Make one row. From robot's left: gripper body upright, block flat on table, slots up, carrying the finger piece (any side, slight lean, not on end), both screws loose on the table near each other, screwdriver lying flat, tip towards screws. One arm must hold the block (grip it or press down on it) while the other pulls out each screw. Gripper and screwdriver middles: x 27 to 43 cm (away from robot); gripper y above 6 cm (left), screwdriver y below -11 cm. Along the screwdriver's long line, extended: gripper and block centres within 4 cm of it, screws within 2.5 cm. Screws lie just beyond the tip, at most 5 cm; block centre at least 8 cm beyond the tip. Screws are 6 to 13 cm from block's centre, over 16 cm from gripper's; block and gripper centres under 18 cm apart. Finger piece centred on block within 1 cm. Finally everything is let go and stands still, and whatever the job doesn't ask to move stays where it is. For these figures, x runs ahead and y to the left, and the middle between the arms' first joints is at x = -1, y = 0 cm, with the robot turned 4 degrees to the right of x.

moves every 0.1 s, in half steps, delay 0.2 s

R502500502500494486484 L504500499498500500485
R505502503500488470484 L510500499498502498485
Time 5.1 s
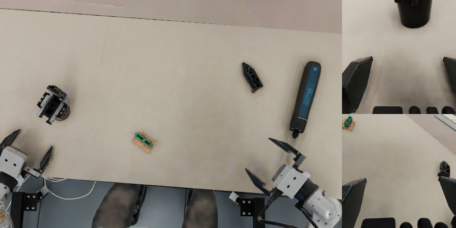C578 R552732275431534564558473577080e565717203 L425749286535543583587516454080e430718209

R509502509500482460491 L520498497496502499492
R510500515502480457500 L528498496496504499500
R517502520502482457500 L540496494495504497500
R523504523502484455500 L550496495495502497500
R530504530504484455500 L562496493495502497500
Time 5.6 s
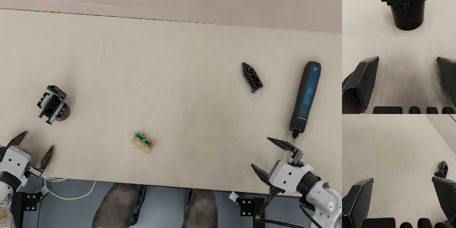C578 R554732277434549558543462582065e568714207 L428749285537545581587515453066e431717208

R535504533504482457500 L572494492
R542506539504482457500 L579494491495504497500
R546508542502482457500 L583494490495504497500
R546508542502482457500 L585494488496504499500
R546510540502482457500 L585496486496504499500
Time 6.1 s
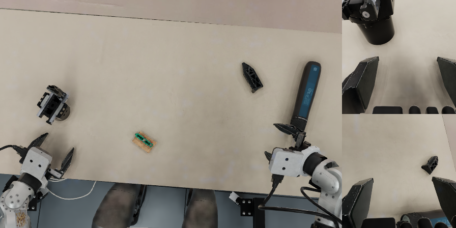C578 R560732285446566552518448584065e572709216 L442747284539545580587511451066e433717204

R543510534504482457500 L585496488494504499500
R543510530504482457500 L585496488494504499500
R538506527506480457500 L581496487494504499500
R536504527506478457500 L575496487496504499500
R532502526506476459500 L567498489496504499500
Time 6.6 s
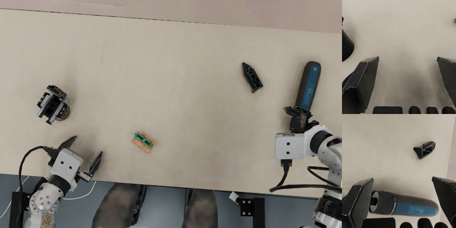C578 R568734293461579548489444582065e572705229 L459746282541548578586509449066e436719202

R530502524506476459500 L561498489495504497500
R525504519507476461500 L555498488494506497500
R523502517507474461500 L551498489494506497500
R521500517505472463500 L545498490494504499500
R521498517505472463500 L543498490495504497500
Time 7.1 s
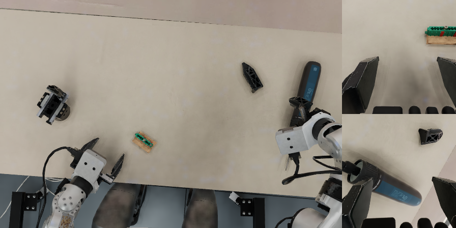C578 R574735299477585547459448574065e571700237 L471745280543550575585506447066e438722204

R520502513503472461500 L537498491495504497500
R518502512501470462500 L535498491495504497500e500508516
R516496512501470462500 L531498492496504499500e499506518
R518496510499470464500 L533498489495506497500
R513498504501480476500 L527498490495506495500
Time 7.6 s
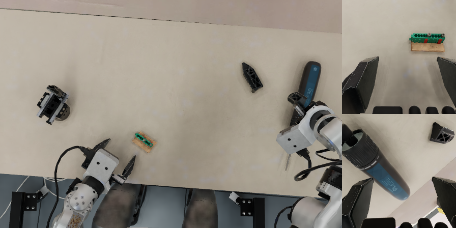C578 R577735302490588547431460560065e570695242 L477745280544551574584505446066e440724208

R511494507500480474500 L523498493495504495500
R509492509500476472500 L523498493495504495500
R512492510497472464500 L525496492495506495500
R512492510497470462500 L527494490495506495500
R512494510496470460500 L525492492497506494500
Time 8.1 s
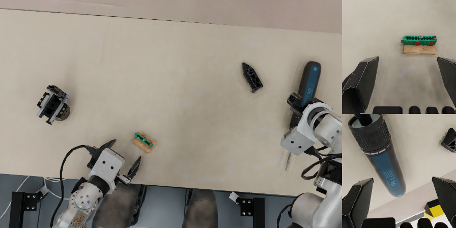C578 R579735303500589545415476547065e569692244 L480745279546553571583503445066e440726210

R512492510496470460500 L527490490497508494500
R510488511500482472500 L523490493499506494500
R507486509502492486500 L519490491499506494500
R505486507503498495500 L515490494499504494500
R507488505 L513490494501504496500
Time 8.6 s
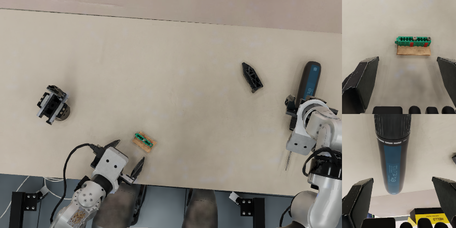C578 R581736304512590543404498529065e569691245 L482745279547555569582501443066e438726213

R505486507 L513490494
R505486507 L513490494503504495500
R503490504 L512488496
R502496502 L510490499
L508490499
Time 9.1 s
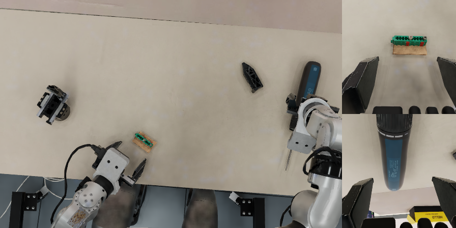C578 R581735305513589544404500529065e568690245 L483745278548555568582499443066e439726213

L506490499
L504490501
L504490501
L504490501
L504490499
L504490499
L504490499
L504490499
L504490499
R501506492 L506492503
R504512485 L509494507
R502532484 L514502512
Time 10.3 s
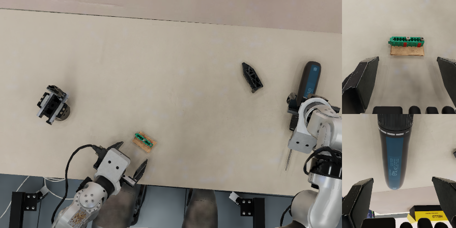C578 R582735305513589544404500529065e569690245 L484745278549555568582498442066e439726213

R499540490 L512514514500502502500
R497534494 L506522513
R496528501 L498536512493498505500
R496528501 L491550511489496506500
R498530500 L488558512487494508500
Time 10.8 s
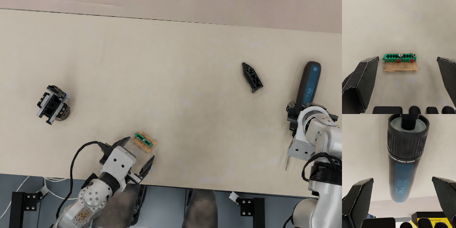C578 R583741302514589543404501529065e570693242 L489741280554549569579499439066e440727216

R500524498 L483568508483494510500
R500520498 L481570507481492511500e491496509
R499522496e502498500 L479572509481492511500e489496510
R499524496e500498500 L481574509481494511500
R499522496 L483572506481494509500
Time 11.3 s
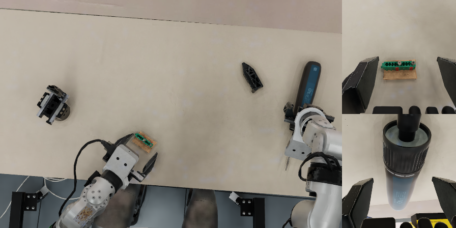C578 R583746302514589544404500529065e570695242 L490741282554546570579501438066e440728217

R496516501 L481572507481492511500
R496514501 L479572507482492513500
R496510501 L477568505482492513500
R497508496 L474564504482492513500
R497508496 L472562504484492512500
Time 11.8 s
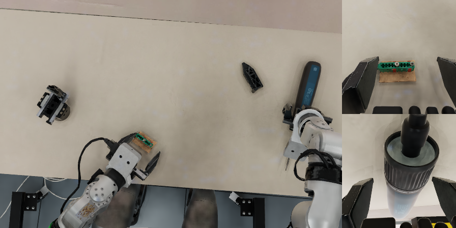C578 R583749302514589544404500529065e570695242 L492744282556546569578499438066e439727218

R497506496 L472562504484492512500
R499506496 L472562504484492512500
R497506496 L476556501483494510500
R500504498 L482544501487494508500
L486530500491496507500
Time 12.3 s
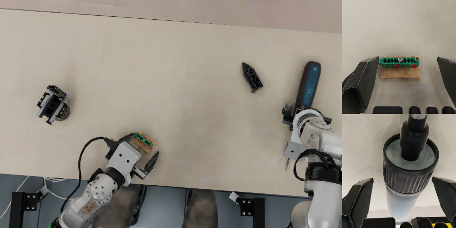C578 R583749302513589544404500529065e570696242 L490747283554549569579499439066e439728218

L492518501495498505500
L496510499
L498506500
hold
hold
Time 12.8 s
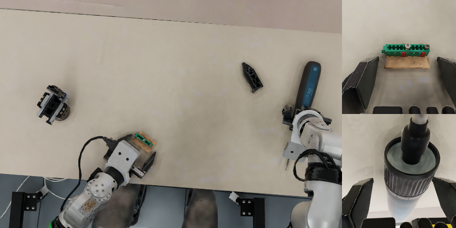C578 R583750302514589544404500529065e570696242 L489751283551554567580499440066e439728219

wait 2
R498500500500500500460 L500502498500500500460
R498500500500500500460 L500502498500500500460
R498498500500500500460 L500500498500500500460
R498500500500500500463 L500500498500500500460
R500500500500500500463 L500500498500500500460
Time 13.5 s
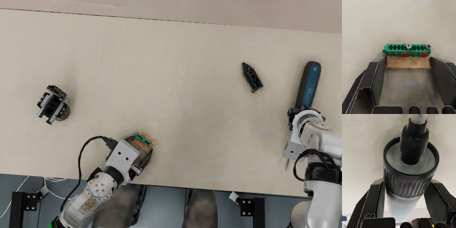C578 R582750302513589544404500529038e570696242 L488751283550554568581499441050e439728219

R500500500500500500463 L500500500500500500460
R500488500 L500498500
R500476500 L500494500
R500478500 L500494500
R503472506 L500492500
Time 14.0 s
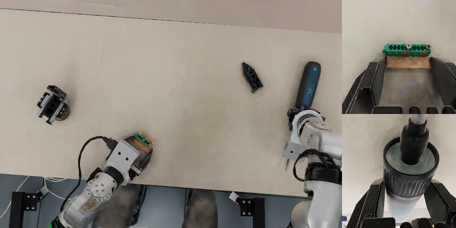C578 R582750301513589543404500529038e570696242 L488751283550554568581499441050e439727219

R505468509 L500490502
R505466507 L503488504
R505468507 L503488504
R503470508 L505486503
R503470510 L505486503
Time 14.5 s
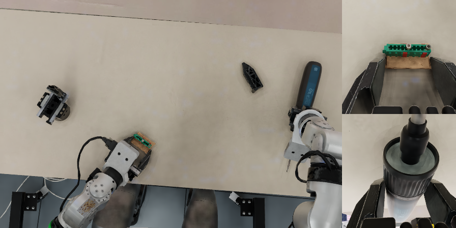C578 R582746301513590542404500529038e570694241 L488751282549555567581500441050e439727219

R505472507 L505486503
R505478507 L505488503
R505482507 L506490503
R503484508 L506490503
R505486507 L506492503
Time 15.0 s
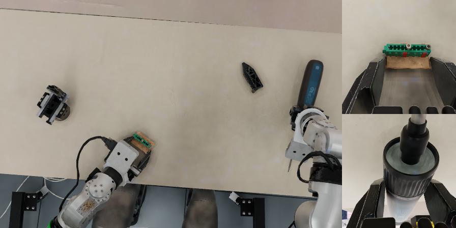C578 R582743301513590542404500529038e570693241 L487750282549555567580500441050e439728219

R505486507 L505494503
R503490508 L503496504
R503492506 L502496502
R503496504
hold
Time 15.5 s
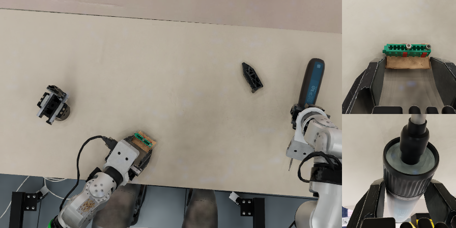C578 R582742302513589543404500529038e571692241 L488749283550554567580499441050e439728219

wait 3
R497500496500516500490 L500500502500506500490
R495500495500534500490 L503500504500514500490
R479500493501544504490 L503502508500520500490
R465500493503546506490 L505504509498520500490
R458498488503546506490 L506504513498518500490
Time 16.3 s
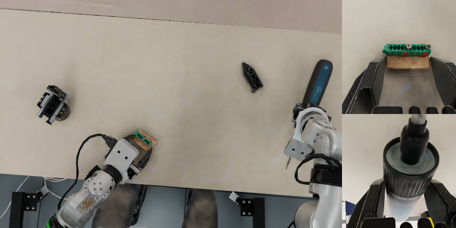C578 R583742301521589541409503541038e571694241 L488749283553554566578500437050e438727221

R451496485503546506490 L508502517498518500490
R445496482503546506490 L507504519498520500490
R442496478503548504490 L507504519498520500490
R444498476502548502490 L507506519498520500490
R448498475502548502490 L508504517500518500490
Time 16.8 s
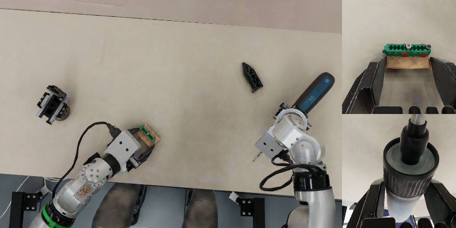C578 R575742298534588532429502570038e570701239 L491749287563554557567500426050e436726228

R458502476500548502490e494488517 L506504515500518500490
R466506476500548498490 L504504516500518500490
R468516472496548501490 L502504516500520502490
R463532469492546503490 L502504516500520502490
R475534469492548501490 L500504514500520502490
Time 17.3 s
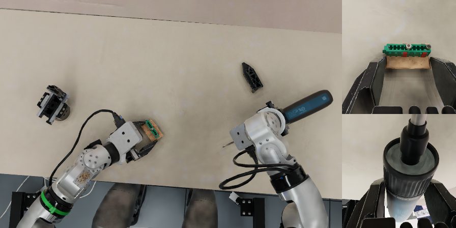C578 R566739295543587522459498591038e567701243 L493749290571553546555498417050e434724234

R482536472492550501490 L500502514500518502490
R489536477492550501490 L498504514501518504490
R497532482494550499490 L498504514503518504490
R502528488496536499490 L496506513503516504490
R505524491496520499490 L493506511502514502490
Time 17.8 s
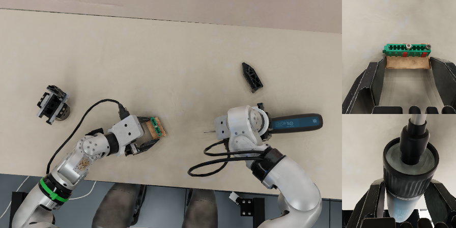C578 R561744291546589504493499600038e562695251 L495749291578553534541497409050e434722240

R503520495498510498490 L493506511502512502490
R499522496e489494510 L491508511503508504490
R499524496e490490512 L491510509503506504490
R501518494 L491506509
R499514494 L491502509
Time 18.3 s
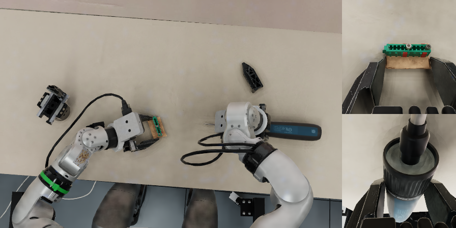C578 R561748291546589497508499600038e559695254 L496751291581553525531497405050e434721243

R498506498 L491502509
L491502509
L491502509
L491502509
L491502507
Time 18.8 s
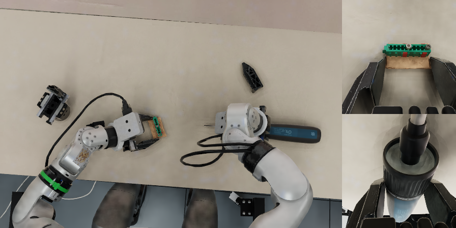C578 R561750290546589495509501600038e558694255 L496751292582552524530497405050e434721243

L493502505
L495502505
L496502503
hold
hold
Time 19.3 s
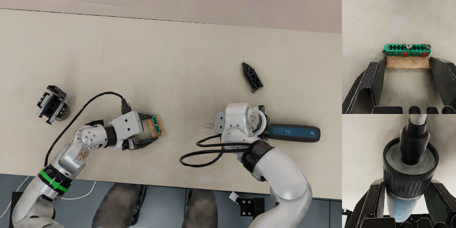C578 R561750290546589495508501600038e558694255 L495751292581553524530498405050e434720244

hold
R500500498500500500520
R500500500500500500520
R500500500500500500517
hold
hold
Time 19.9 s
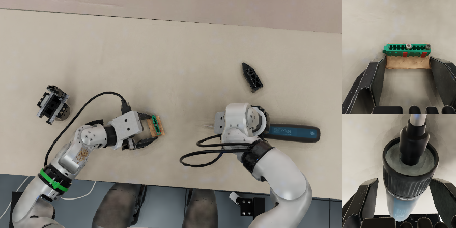C578 R561750290546589495508501600055e558694255 L495751292581553524530498405050e434720244

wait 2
R496490499
R490480499
R478454501500500502500
R472436500501500506500
R451442497500502516500e493446509
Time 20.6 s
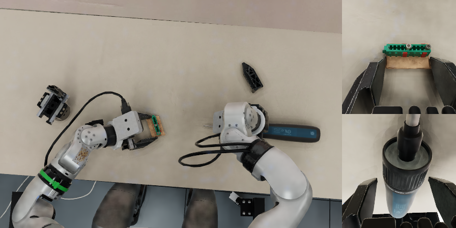C578 R560747290546589496507500600056e558693256 L495751292581553524530498405050e434720244

R432462491500502526500e489456510
R427480486496504531500
R421496487497504533461
R412502494501502534461
R410504494503502534474
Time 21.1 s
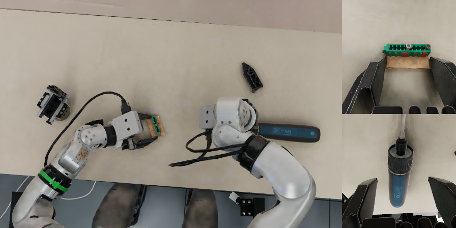C578 R549737291535594498507499600050e556684258 L495751292581553524530498405050e434720244

R412510494501504534493e480504513
R412514494501504534500e478506513
R414516492499504533500
R414514494503504536500
R412516492502504540500
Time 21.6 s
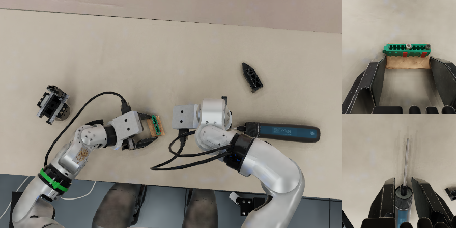C578 R530738290512599500508499600018e552686260 L495751292581553524530498405050e434720244

R433510495503504534500
R437506497503502536500
R441504498503502538500
R451504497502502532500
R453498498503500534500
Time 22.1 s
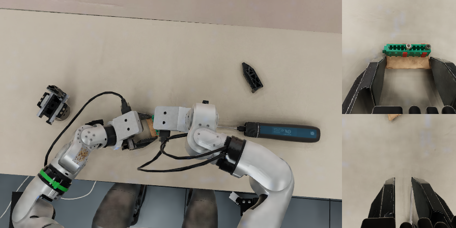C578 R515742290488599502512499599018e550693260 L495751292581553524530498405050e434720244

R455500496503500536500
R461500495502500532500
R464496499505500534500
R465496499505500534500
R469496496503498534500
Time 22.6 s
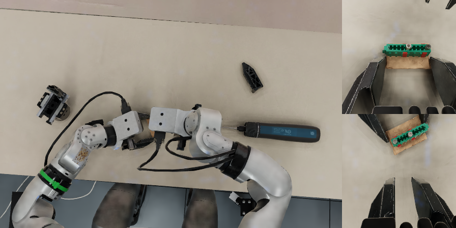C578 R508743289467594505514499599018e551701257 L495751292581553524530498405050e434720244

R473492498505498534500
R473492498505500536500
R475492497505500534500
R476490499505500538500
R476492499506498544500
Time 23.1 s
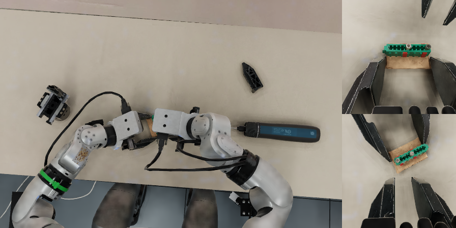C578 R503744289447584508515500599018e554708252 L495751292581553524530498405050e434720244

R484492500503500534500
R490488501503500518500
R494490499501500508500
R493494495
R493494495
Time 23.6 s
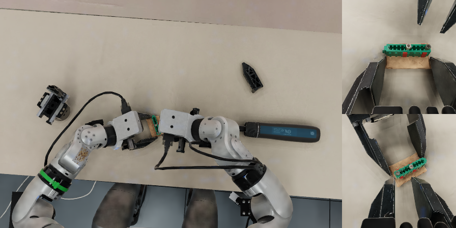C578 R500744290432572511516500599018e555713247 L495751292581553524530498405050e434720244

R495496493
R495498495
R497498496
hold
hold
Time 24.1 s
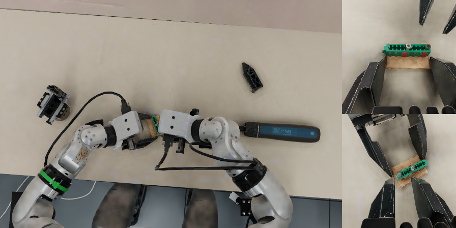C578 R500743289430571510516501599018e555713247 L495751292581553524530498405050e434720244

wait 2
R496506499
R492512497
R488516498
R488518498
R492518499
R494516501
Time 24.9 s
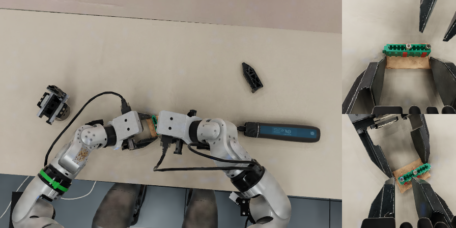C578 R498744289429570510515501599018e554714247 L495751292581553524530498405050e434720244

R494514501
R496512501
R500510500
R500508500499498496492
R500506500499498496492
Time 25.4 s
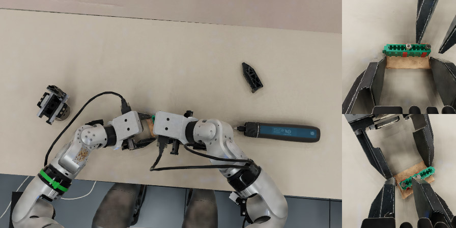C578 R496746289429570510515501599018e553715247 L495751292581553524530498405050e434720244

R500506500499498496495
hold
hold
hold
hold
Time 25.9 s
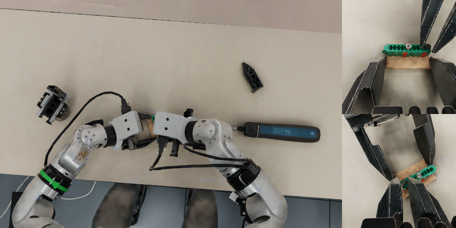C578 R496747289430570510515501599008e553715247 L495751292581553524530498405050e434720244

R500504500
R500508500
R500508500
R500506500
R502504498
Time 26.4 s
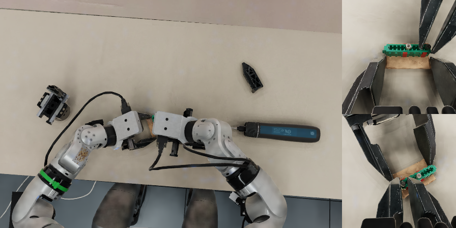C578 R496747289430571509514501599008e553715247 L495751292581553524530498405050e434720244

R502504498
R502504498
R502504498
R502504498
R502504498
R502504498
R502504498
R502504498
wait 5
R500502500500500500495
R502502500500500500495
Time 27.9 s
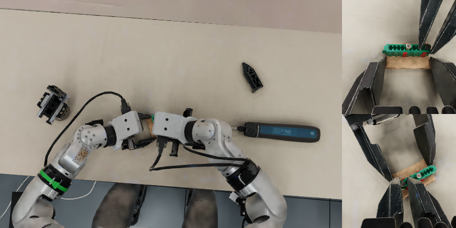C578 R496747289430570510514500599008e553715247 L495751292581553524530498405050e434720244

hold
hold
hold
R502500500498502500505
R502498500
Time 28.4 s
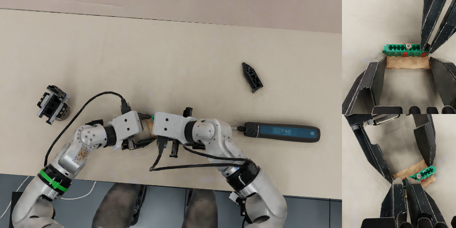C578 R496747289429570510514500599004e553715247 L495751292581553524530498405050e434720244

R500494500
R500488500
R500482500
R500478500
R500472502
R499468504
R497470505 L497500505
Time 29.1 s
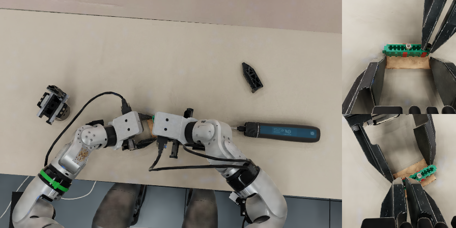C578 R497747288431571510516502599004e553715247 L495751292582553524529498404050e434720244

R495474507505496503500 L497500505
R495478507506496503500 L497500505
R497478506506496503500 L497500505
R497480506505498503500 L496500503
R495482507 L496500503
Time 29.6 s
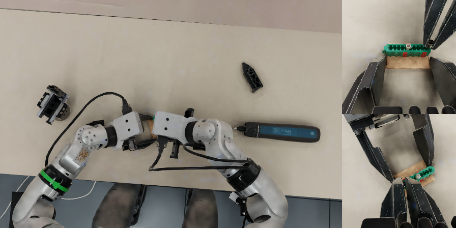C578 R497745288431572509516502599004e553714248 L495751292582553523529498404049e434720244

R493484505505498503500
R492488503 L503498495
R494492501 L505500495
R498496502 L503500495
L503500495
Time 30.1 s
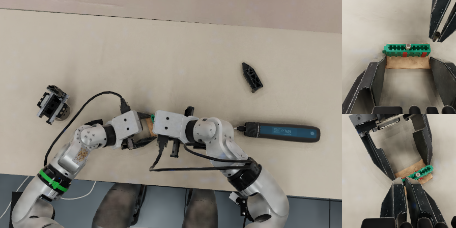C578 R497743289430571510515501599004e553714248 L494751293581553525531499405049e434720244

L504500497
hold
hold
R508502503497508492500
R517502506494516485500
R538504513491524479500
